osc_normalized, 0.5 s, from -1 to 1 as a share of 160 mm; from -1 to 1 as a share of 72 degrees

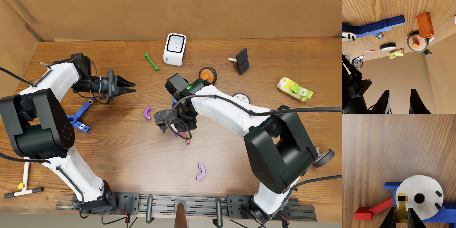R 275 17 71, -6 24 -97, 96 26 0, 12. L 396 190 147, 17 -86 -48, 98 8 20, 17. Camera 42 6 748, 38 5 -92, 2 -100 -5

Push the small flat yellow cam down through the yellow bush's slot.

[0.051, -0.046, 0.062, -0.016, -0.018, -0.035, 1.00, 0.000, 0.000, 0.000, 0.000, 0.000, 0.000, 0.66]
